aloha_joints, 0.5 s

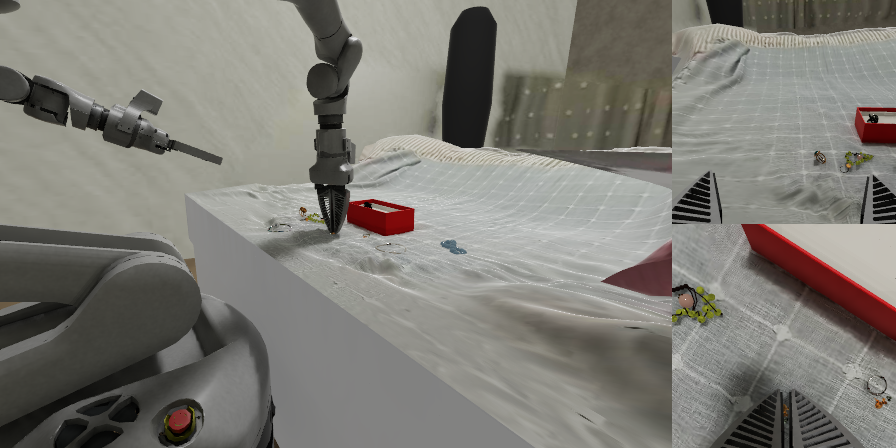R joints 37 1 -114 -39 132 -66 -24, 555 1 15, 6 4 -100, 48 -88 0, 5. L joints 127 -3 -9 -162 -4 17 -5, 337 273 180, 92 2 -38, 1 -100 -4, 119. Camera 119 -655 221, 54 81 -24, 83 -56 0
[2.220, -0.060, -0.160, -2.834, -0.076, 0.300, -0.089, 0.99, 0.641, 0.023, -1.998, -0.688, 2.311, -1.145, -0.420, 0.05]

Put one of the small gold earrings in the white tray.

[2.220, -0.060, -0.160, -2.834, -0.076, 0.300, -0.089, 0.99, 0.689, -0.028, -1.981, -0.778, 2.398, -1.148, -0.512, 0.03]
